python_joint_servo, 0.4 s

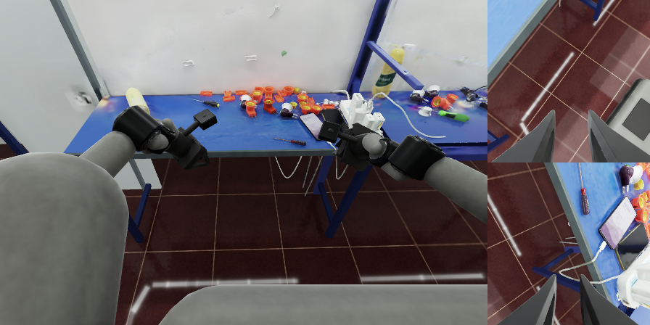R joints -6 60 -19 -134 -10 45 -31, 550 -200 134, 66 21 -73, 74 -37 56, 20. L joints -11 50 -14 -127 13 61 -44, 528 169 120, 35 -44 -83, -79 -61 -1, 28. Torso joints 632. Base. Camera 66 60 586, 69 0 -72, 0 -100 0
right.servo_j([-0.109, 1.050, -0.335, -2.344, -0.168, 0.778, -0.546])
right.gripper.move(0.020)
left.servo_j([-0.197, 0.874, -0.243, -2.211, 0.233, 1.057, -0.761])
left.gripper.move(0.028)
torso.move(0.632)
base.move(0.000, 0.000, 0.000)

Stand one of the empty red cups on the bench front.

right.servo_j([-0.119, 1.064, -0.343, -2.348, -0.162, 0.765, -0.552])
right.gripper.move(0.019)
left.servo_j([-0.215, 0.879, -0.252, -2.210, 0.234, 1.055, -0.778])
left.gripper.move(0.027)
